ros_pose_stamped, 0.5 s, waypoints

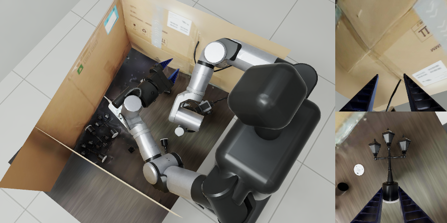R 260 -50 67, 3 -40 -91, -89 40 -21, 32. L 427 -139 258, -1 -97 -22, 76 -15 64, 53. Camera 130 318 1344, 17 -24 -96, -81 -59 0
right_pose: {position: {x: 0.2596, y: -0.0497, z: 0.0674}, orientation: {x: 0.517, y: -0.830, z: 0.184, w: 0.094}}
right_gripper: {position: 0.0320}
left_pose: {position: {x: 0.4271, y: -0.1389, z: 0.2584}, orientation: {x: 0.713, y: 0.323, z: -0.263, w: 0.565}}
left_gripper: {position: 0.0526}

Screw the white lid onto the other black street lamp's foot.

right_pose: {position: {x: 0.2509, y: -0.0569, z: 0.0261}, orientation: {x: 0.512, y: -0.833, z: 0.180, w: 0.108}}
right_gripper: {position: 0.0000}
left_pose: {position: {x: 0.4192, y: -0.1734, z: 0.2521}, orientation: {x: 0.681, y: 0.352, z: -0.274, w: 0.581}}
left_gripper: {position: 0.0533}
